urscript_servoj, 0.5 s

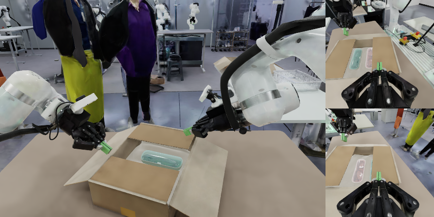R joints -2 -1 25 -130 86 141 -114, 546 -82 159, 29 79 -53, 94 -34 0, 0. L joints -25 0 22 -126 -55 97 131, 440 177 163, -29 -79 -54, -94 34 0, 2. Camera -99 -18 565, 90 3 -44, 3 -100 -2
servoj([-0.0428, -0.0130, 0.4278, -2.2668, 1.5063, 2.4635, -1.9856]) # right
rq_move(255) # right
servoj([-0.4307, 0.0004, 0.3758, -2.2014, -0.9653, 1.6977, 2.2876]) # left
rq_move(249) # left

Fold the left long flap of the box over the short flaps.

servoj([-0.3803, 0.0792, 0.4171, -2.1294, -0.9446, 1.6234, 2.3423]) # left
